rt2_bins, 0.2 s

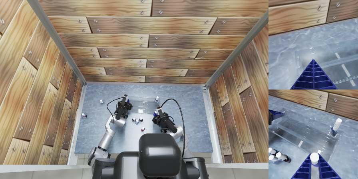R 407 -94 154, 74 34 -58, 41 -91 0, 16. L 546 126 86, 81 -27 -51, -32 -95 0, 0. Camera 34 55 1302, 45 1 -89, -1 -100 -2

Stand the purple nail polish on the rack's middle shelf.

0 148 124 135 128 129 123 255 128 128 128 128 128 128 255
